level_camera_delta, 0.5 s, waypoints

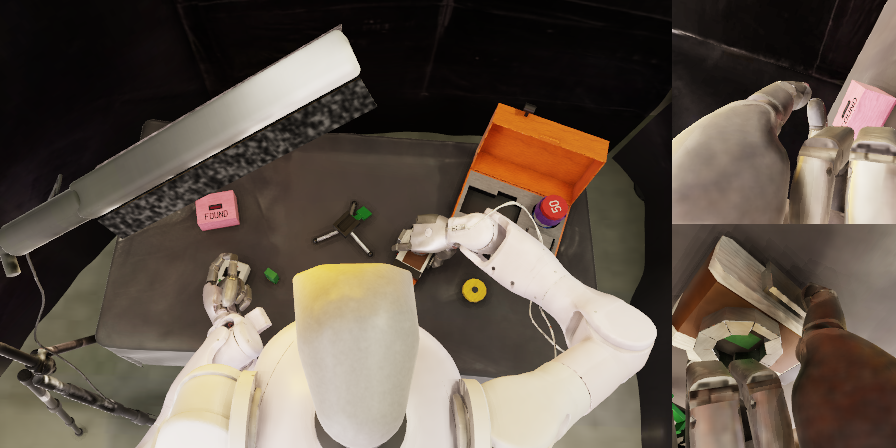R 199 1242 379, 2 100 3, 90 0 -43, 79, tips -49 -59 200, -48 -154 197, -18 -80 97, 2 -80 89, 20 -86 80. L -241 1135 343, 33 -12 94, -54 79 29, 5, tips -34 94 191, -33 107 191, -16 78 99, 5 79 94, 23 83 83. Camera 1272, -1 94 34, 100 1 0

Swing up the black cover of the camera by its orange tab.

R491479501500500500488t500501500i500500500 L504516512498501503499i500500500m500500500r500500500
